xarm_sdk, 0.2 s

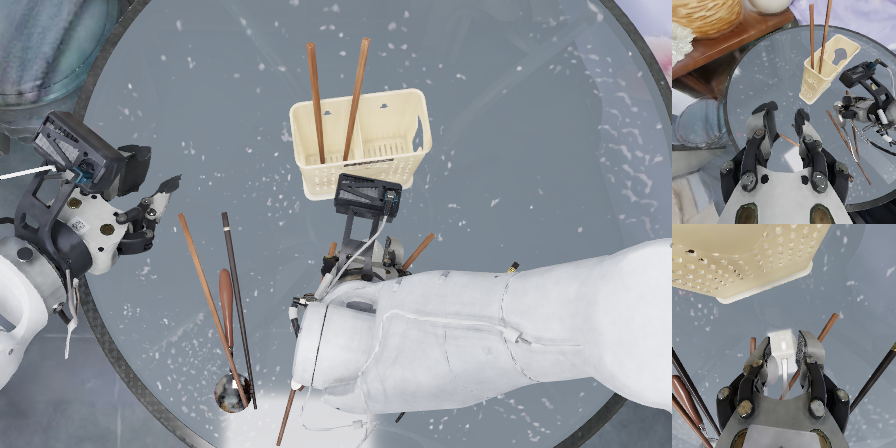R 392 7 17, 56 -5 -83, -9 -100 0, 35. L 409 224 216, 75 -47 -47, -53 -85 0, 23. Camera 212 30 943, 22 2 -97, 10 -100 0
right.set_servo_cartesian([392.2, 6.9, 17.2, 180.0, -34.1, -4.9])
right.set_gripper_position(249)
left.set_servo_cartesian([408.6, 224.5, 215.5, 179.4, -62.0, -31.5])
left.set_gripper_position(161)

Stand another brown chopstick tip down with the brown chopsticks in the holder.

right.set_servo_cartesian([391.3, 6.6, 22.4, 180.0, -34.1, -4.8])
right.set_gripper_position(0)
left.set_servo_cartesian([408.6, 224.4, 215.5, 179.3, -62.0, -31.4])
left.set_gripper_position(169)
